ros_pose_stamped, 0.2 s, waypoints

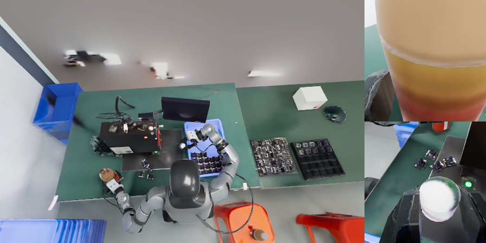R 260 11 211, -32 85 -42, 94 35 -3, 31. L 151 446 70, 79 60 -12, 60 -80 -1, 79. Camera -112 22 1204, 47 -2 -88, -5 -100 -1
right_pose: {position: {x: 0.2596, y: 0.0112, z: 0.2108}, orientation: {x: -0.488, y: -0.688, z: -0.298, w: 0.447}}
right_gripper: {position: 0.0312}
left_pose: {position: {x: 0.1512, y: 0.4462, z: 0.0704}, orientation: {x: -0.711, y: -0.236, z: -0.627, w: 0.215}}
left_gripper: {position: 0.0793}

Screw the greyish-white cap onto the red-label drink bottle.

right_pose: {position: {x: 0.2596, y: 0.0113, z: 0.2108}, orientation: {x: -0.488, y: -0.688, z: -0.297, w: 0.447}}
right_gripper: {position: 0.0000}
left_pose: {position: {x: 0.1540, y: 0.4500, z: 0.0705}, orientation: {x: -0.710, y: -0.239, z: -0.627, w: 0.215}}
left_gripper: {position: 0.0758}
